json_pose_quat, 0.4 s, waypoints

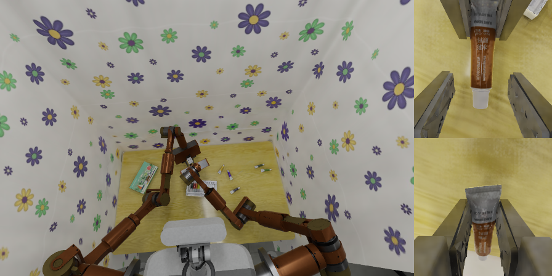R 466 28 80, 29 12 -95, -39 92 -1, 13. L 504 44 82, -28 -13 -95, -39 92 -1, 31. Camera 75 -36 1255, 45 -3 -89, -8 -100 -1
{"right": {"position": [0.466, 0.028, 0.080], "rotation": [0.157, -0.198, 0.967, 0.028], "gripper": 0.013}, "left": {"position": [0.504, 0.044, 0.082], "rotation": [0.150, 0.199, -0.968, 0.036], "gripper": 0.031}}

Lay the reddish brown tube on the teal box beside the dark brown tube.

{"right": {"gripper": 0.006}, "left": {"position": [0.501, 0.043, 0.078], "rotation": [0.152, 0.198, -0.968, 0.034], "gripper": 0.027}}
